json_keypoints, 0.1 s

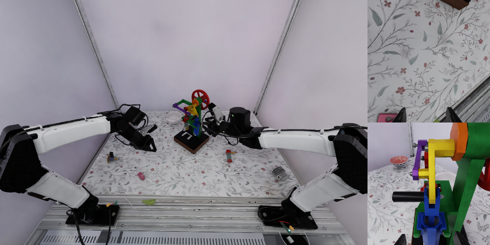R 346 -86 238, 65 71 -25, 74 -67 1, 46. L 245 180 148, 11 -47 -87, -44 -81 38, 39. Camera -176 4 666, 77 2 -64, 1 -100 -2
{"right": {"points": [267.6, -171.4, 268.3, 321.5, -63.3, 238.3, 370.5, -108.0, 238.7]}, "left": {"points": [231.8, 236.7, 252.7, 231.3, 155.9, 159.1, 257.7, 204.1, 136.3]}}

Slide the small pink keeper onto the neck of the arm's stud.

{"right": {"points": [267.5, -171.3, 268.3, 321.1, -62.9, 238.3, 370.8, -108.3, 238.8]}, "left": {"points": [203.3, 240.2, 243.1, 192.9, 184.6, 133.3, 224.6, 231.8, 121.7]}}
